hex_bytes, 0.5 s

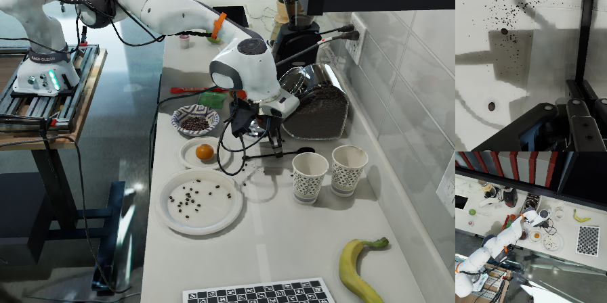R 150 785 931, 26 96 1, -4 0 100, 6. Camera 808, 0 64 77, 100 0 0

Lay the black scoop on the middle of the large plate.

7E8812585800800800FF8
